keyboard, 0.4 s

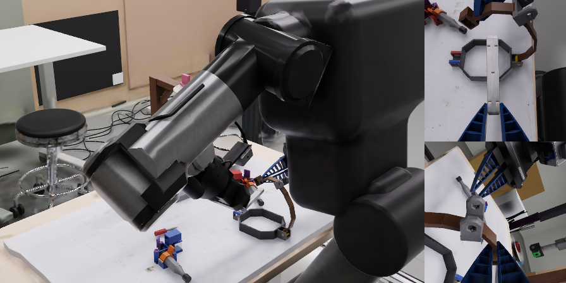R 130 632 1244, -86 17 -47, -35 -89 31, 5. L 62 655 1138, 44 71 55, 78 0 -62, 14. Camera 768, 0 40 92, 100 0 0

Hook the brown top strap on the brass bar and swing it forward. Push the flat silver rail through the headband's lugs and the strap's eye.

R> a5 f4 w4 k2 l3 x5 L> x14
